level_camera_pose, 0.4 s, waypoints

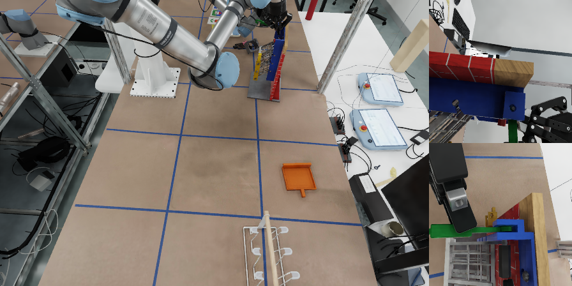R 326 628 1122, 29 95 14, 95 -25 -20, 1. L 295 630 1205, 19 4 -98, 12 -99 -2, 13. Camera 972, 1 82 58, 100 -1 0
R582657530529595514595475480001 L574657551519504402512401498013

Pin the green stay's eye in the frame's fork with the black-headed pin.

R581657532529595515595474480002 L574657551519504402512401498000
